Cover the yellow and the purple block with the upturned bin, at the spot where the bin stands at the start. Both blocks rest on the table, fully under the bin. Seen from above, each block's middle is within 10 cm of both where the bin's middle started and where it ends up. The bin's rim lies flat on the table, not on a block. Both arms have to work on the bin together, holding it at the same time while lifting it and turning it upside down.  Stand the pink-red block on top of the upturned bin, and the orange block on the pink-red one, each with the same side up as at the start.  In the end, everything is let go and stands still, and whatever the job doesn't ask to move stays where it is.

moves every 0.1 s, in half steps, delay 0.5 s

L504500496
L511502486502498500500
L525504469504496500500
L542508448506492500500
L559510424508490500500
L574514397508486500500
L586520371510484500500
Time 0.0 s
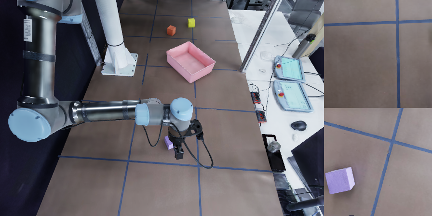C555 R514702334498600495517496402087 L537696743495600505490504401088

L593526343510482500500
L594534315512478498500
L593540287512476496500
L588546259510474494500
L563538308508480494500
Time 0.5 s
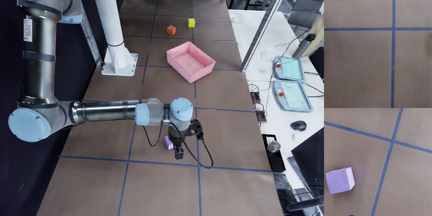C555 R514702334498600495517496402087 L544697735495600508494507400088

L555542288506480494500
L544546266504478492500
L535552231504474492500
L524542279502480492500
L509544258500478492500
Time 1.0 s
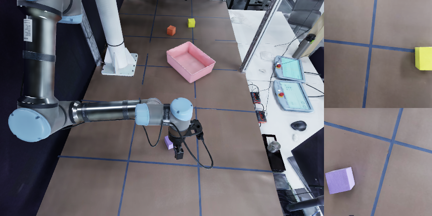C555 R514702334498600495517496402087 L558702707495599513505513401088

L493546240498476492500
L491536292498480494500
L476538265496478494500
L459538247494476492500
L463530295494480494500
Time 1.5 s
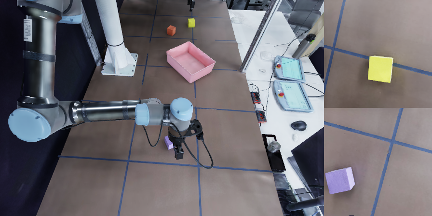C555 R514702334498600495517496402087 L564709672497599515517515403088

L446532274492478494500
L432530262490476494500
L441522310492482496500
L427520294490480496500
L417516291490478498500
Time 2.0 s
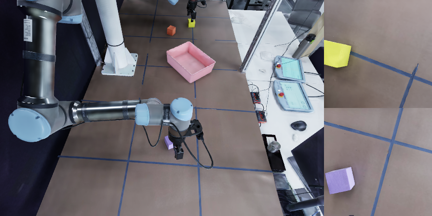C555 R514702334498600495517496402087 L563715637499599513529513405088

L404514281488476498500
L396510284488476500500
L397506302488476500500
L406502329488480500500
L419500363490482500500
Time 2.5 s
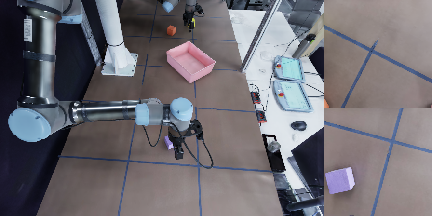C555 R514702334498600495517496402087 L554719605501600509539508408088

L440500400494488500500
L462500435496492500500
L477500463
L487500480
L494500490
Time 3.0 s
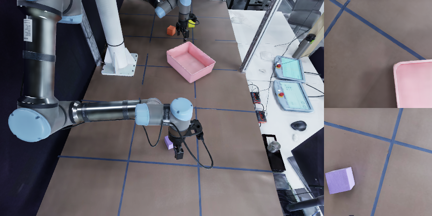C555 R514702334498600495517496402087 L540721574500600503550502414088

L496500494
hold
hold
hold
hold
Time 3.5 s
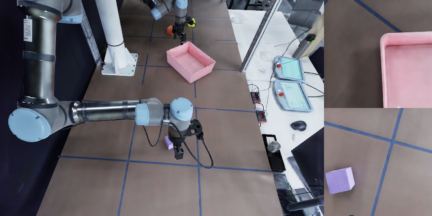C555 R514702334498600495517496402087 L534721565500600500554500416088

R512502508
R543508527498496500500
R592516563496490500500
R650528611496484502500
R702542671494478502500
R671536650496482502500
R695544705496480500500
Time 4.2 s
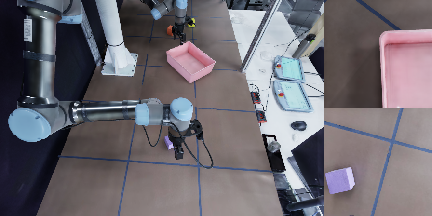C555 R515702334498600495517496402087 L533721564500600500554500416088

R644534661498484500500
R668544730498480500500
R627534684500484500500
R649544765500480500500
R612534712500484498500
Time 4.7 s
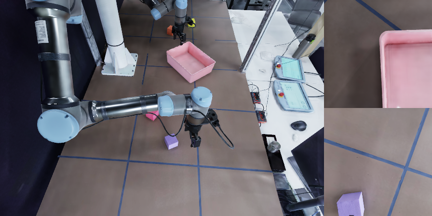C555 R536707350497600493525494403087 L533721564500600500554500416088

R627542798502480498500
R592532735502484498500
R595536819504480498500
R569526750504486500500
R561528824506482500500
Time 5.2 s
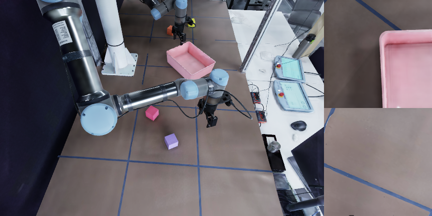C555 R559713381498600492534493406087 L533721564500600500554500416088

R541520751504486500500
R531518813506484500500
R518512739506488500500
R504508786508486500500
R500504716506490500500
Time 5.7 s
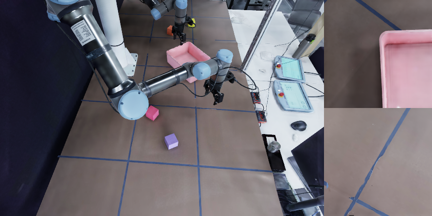C555 R574718421499600493542494410087 L533721564500600500554500416088

R489500743508488500500
R480496735508488500500
R479496703506490500500
R483496647504494500500
R487496591
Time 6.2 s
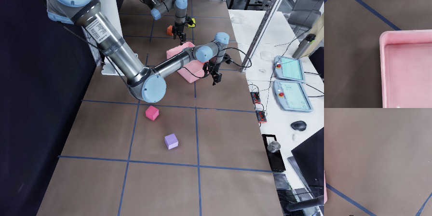C555 R579721462500600496549497413087 L533721564500600500554500416088

R494498548
R497498524
R498498512
R500498508
R500500504
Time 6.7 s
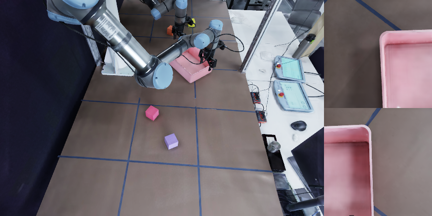C555 R576721493500600499554499416087 L533721564500600500554500416088

hold
hold
hold
hold
R506510502500498500463 L500510500500498500463
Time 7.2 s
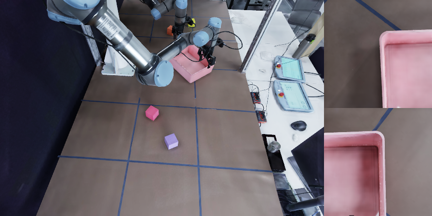C555 R576720498500600500554500416087 L533721564500600500554500416088

R512518506500496500463 L498522498500496500463
R516526509502494500463 L496532496500494500463
R514524510502494500490 L496530496
R512526510502494500477 L496532496500494500475
R508528508500494500492 L496532498500494500489
R508528506500494500500 L496532498
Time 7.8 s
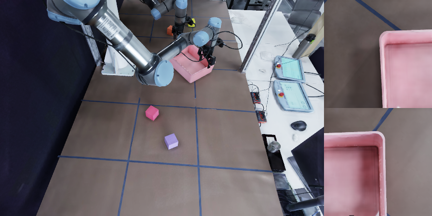C555 R576721498500600499554500416087 L533721564500600500554500416088

R506528506500494500500 L496532500
R506526504500494500500 L498528500500496500500
R504524504 L498526500
R502522502 L498524500
R502520502 L498522500
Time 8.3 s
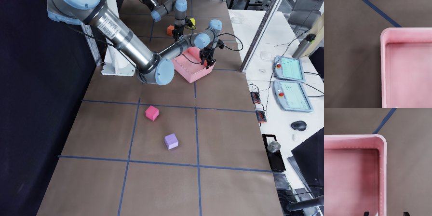C555 R578725499500600500556500417049 L533725564500600500557500418050

R500520502 L498520500
R500518502 L498520500
R500516502 L498518500
R500514502 L498516500
R500514500 L498516500
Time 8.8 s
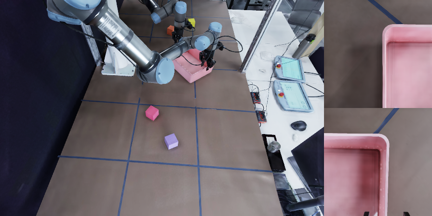C555 R579729500500600500558500419049 L533729564500600500558500419050

R500512500 L498514500
R500510500 L498514500
R500510500 L498512500
R500510500 L498512500
R500510500 L498510500
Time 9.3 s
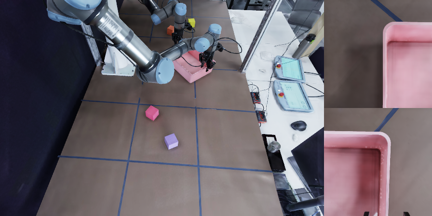C555 R579731500500600500558500419049 L533731564500600500558500419050

R500508500 L498510500
R500508502 L498510500
R500508502 L498510500
R500508502 L498510500
R500508502 L498510500
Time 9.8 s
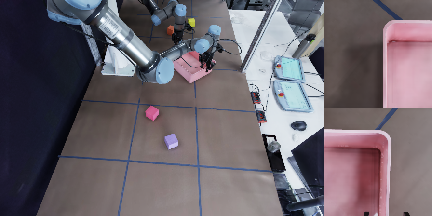C555 R579733500500600500558500419049 L533733564500600500558500419050

R500508502 L498510500
R500508500 L498510500
R500506500 L498508500
L498506500
L498504500
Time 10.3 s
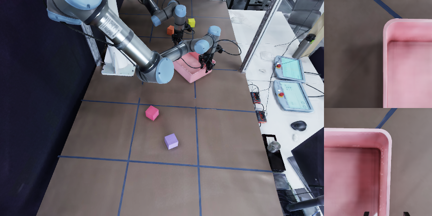C555 R578734500500600500558500419049 L533734564500600500558500419050

L498504500
hold
hold
hold
hold
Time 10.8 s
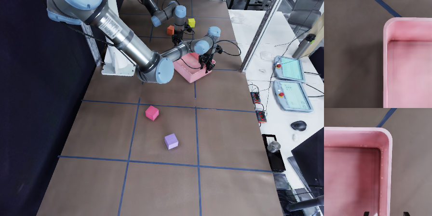C555 R578735500500600500559500419049 L533735564500600500558500419050

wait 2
R500500500500500500460 L500498500500500500460
R500500500500500500460 L500498500500500500460
R500500500500500500460 L500498500500500500460
hold
R500498500500500500464 L500498500500500500462
R500498500500500500479 L500498498500500500476
R500498500500500500490 L500498498500500500490
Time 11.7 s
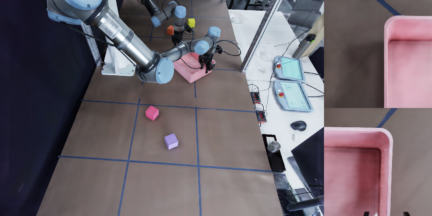C555 R579736500500600500559500419049 L533736564500600500558500419050

R500498500500500500490 L500498498500500500490
R492490502500500500493 L492488500500500500493
R484482503500500500493 L486480500500500500493
R474480501500502500493 L480478505500502500493
R464480499500506500493 L478480507500506500493
